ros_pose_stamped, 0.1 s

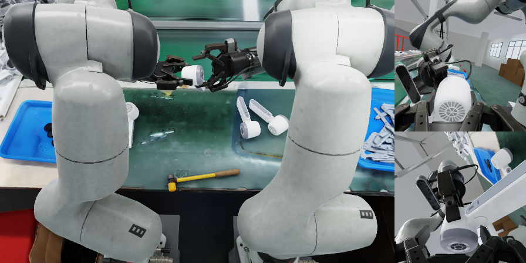R 458 28 240, -34 94 6, -44 -10 -89, 86. L 453 35 234, -16 -99 0, -97 15 19, 59. Camera -99 -5 907, 47 3 -88, 2 -100 -2
right_pose: {position: {x: 0.4583, y: 0.0282, z: 0.2403}, orientation: {x: -0.683, y: 0.041, z: 0.289, w: 0.670}}
right_gripper: {position: 0.0859}
left_pose: {position: {x: 0.4529, y: 0.0354, z: 0.2344}, orientation: {x: 0.509, y: -0.493, z: 0.405, w: 0.578}}
left_gripper: {position: 0.0592}

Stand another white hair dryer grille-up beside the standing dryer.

right_pose: {position: {x: 0.4582, y: 0.0267, z: 0.2380}, orientation: {x: -0.685, y: 0.044, z: 0.289, w: 0.667}}
right_gripper: {position: 0.0858}
left_pose: {position: {x: 0.4553, y: 0.0372, z: 0.2372}, orientation: {x: 0.508, y: -0.491, z: 0.407, w: 0.579}}
left_gripper: {position: 0.0188}
